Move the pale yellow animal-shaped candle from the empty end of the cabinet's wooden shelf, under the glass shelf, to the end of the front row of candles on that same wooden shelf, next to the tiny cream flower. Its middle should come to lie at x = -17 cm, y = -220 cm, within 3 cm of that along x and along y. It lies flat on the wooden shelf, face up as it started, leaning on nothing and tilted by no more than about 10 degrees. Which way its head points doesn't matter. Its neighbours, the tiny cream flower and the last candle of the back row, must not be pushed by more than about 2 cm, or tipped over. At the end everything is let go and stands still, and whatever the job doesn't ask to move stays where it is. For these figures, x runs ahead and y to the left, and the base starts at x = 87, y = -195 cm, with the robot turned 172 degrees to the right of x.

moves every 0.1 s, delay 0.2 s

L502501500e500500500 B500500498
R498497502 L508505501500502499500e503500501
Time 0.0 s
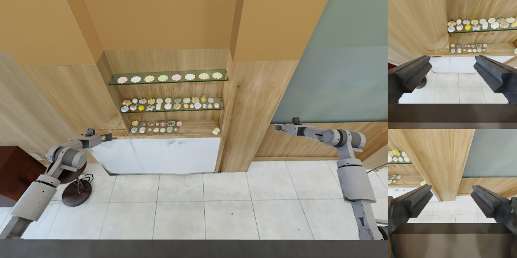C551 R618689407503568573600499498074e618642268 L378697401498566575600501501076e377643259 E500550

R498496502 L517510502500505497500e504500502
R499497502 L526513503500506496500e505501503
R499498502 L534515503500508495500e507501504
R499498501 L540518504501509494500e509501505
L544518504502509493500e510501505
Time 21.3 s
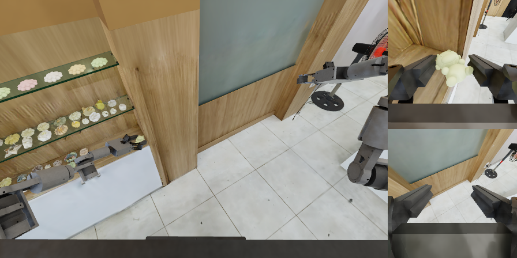C551 R617620408502568573600499498074e621625307 L422723412549553569582500442057e364630292 E500550

L495465497
L494478497
L496496498
hold
hold
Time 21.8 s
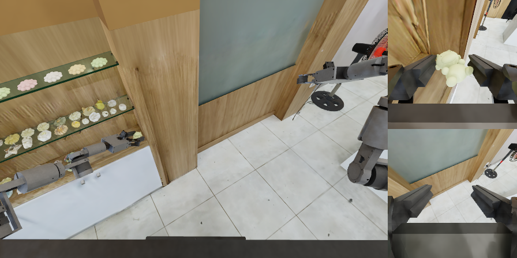C551 R617619408502568573600499498074e621625307 L420714412549553569582500443057e355628289 E500550

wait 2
L489504494499499499500e495501493
L459512476498494498500e483505470
L421518456499489498500e469505443
L391518440499486498500e462500426
L378510436499484500500e462492422
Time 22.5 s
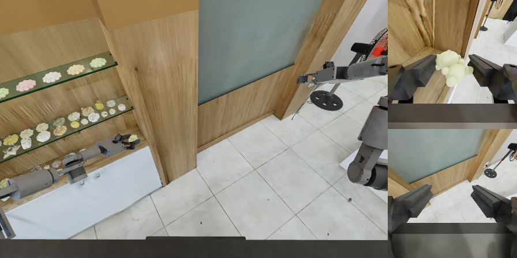C551 R617619408502568573600499498074e621625307 L410716405546553571585498447057e351629281 E500550

L389500443500487503500e469487432
L426496462501491503500e480489456
L470498484501497502500e492495482
L495500496
hold
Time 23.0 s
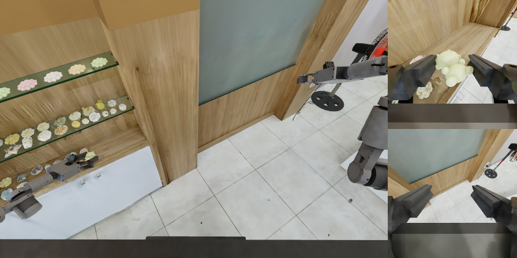C551 R617619408502568573600499498074e621625307 L360718381529553580594501466057e335625251 E500550

hold
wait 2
L500502501
L500503501
L501504502
L501504502
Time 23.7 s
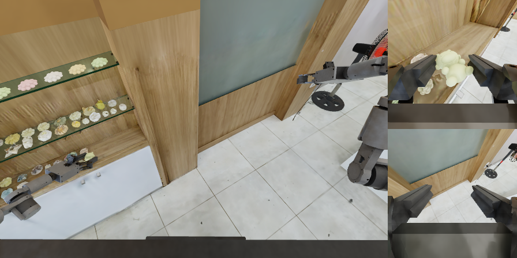C551 R617619408502568573600499498074e621625307 L360719381529553580594500466057e335625250 E500550

L501503501
L501503501
L501503501
L501503501
L501503501
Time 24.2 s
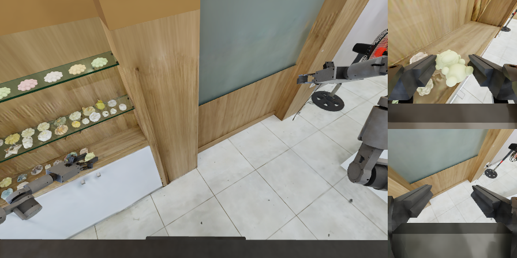C551 R617619408502568573600499498074e621625307 L360720381529553580594500466057e336626252 E500550

L500503501
L500504501
L501504501
L501502500
L501502500
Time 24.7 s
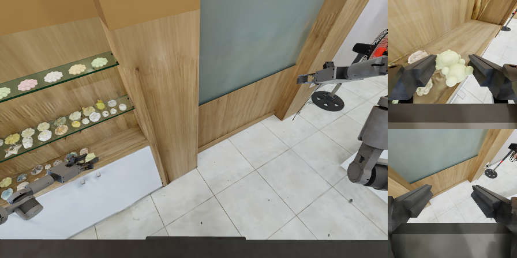C551 R617619408502568573600499498074e621625307 L360722381529553580594500466057e337626252 E500550

L501504500
L501504501
L500503501
L501503501
L501503500
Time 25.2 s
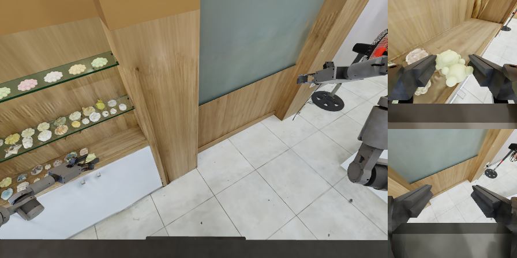C551 R617619408502568573600499498074e621625307 L360723381529553580594500466057e338627253 E500550

L501504500
L500500500
L500500500
hold
hold
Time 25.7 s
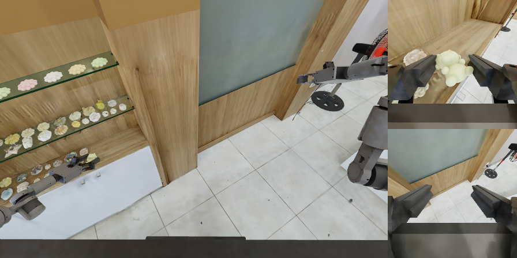C551 R617619408502568573600499498074e621625307 L360723382529552580594500466057e339628254 E500550

L500501500500500500517
L500501500500500500517
L500500501500500500514
hold
hold
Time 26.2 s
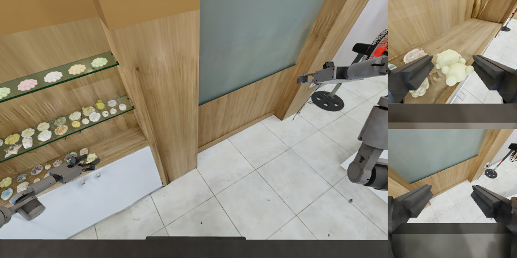C551 R617619408502568573600499498074e621625307 L360724382529553580594500466071e338627253 E500550

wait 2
L499478497
L498456494
L493450486
L492450480
L490455476
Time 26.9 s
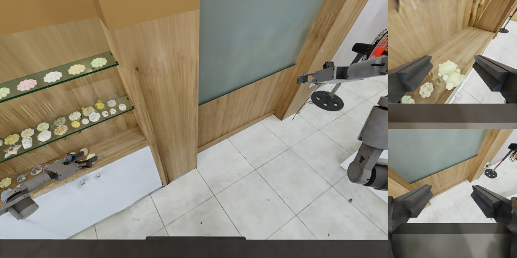C551 R617619408502568573600499498074e621625307 L361712380529552580594499466073e332622247 E500550

L490461475
L493480484
L497496494
hold
hold
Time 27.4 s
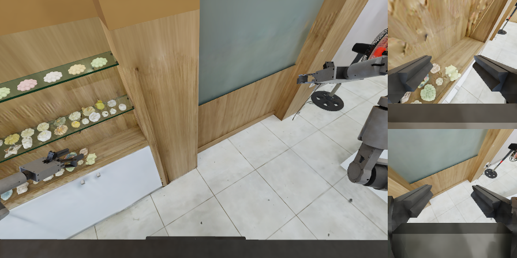C551 R617619408502568573600499498074e621625307 L356693371529553580594500466073e322610234 E500550

hold
hold
hold
hold
hold
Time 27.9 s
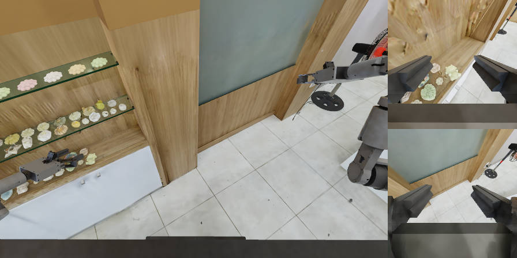C551 R617619408502568573600499498074e621625307 L356693371529553580594500466073e322610234 E500550

hold
hold
hold
hold
hold
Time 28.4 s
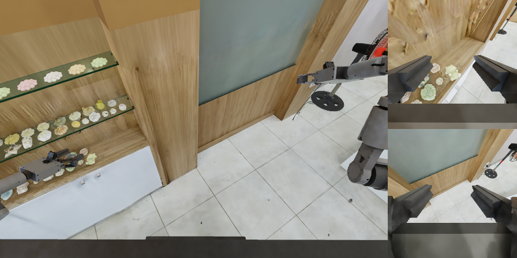C551 R617619408502568573600499498074e621625307 L356693371529553580594500466073e322610234 E500550

hold
hold
hold
hold
hold
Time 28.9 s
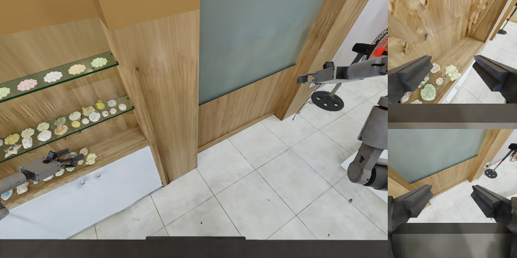C551 R617619408502568573600499498074e621625307 L356693371529553580594500466073e322610234 E500550

done
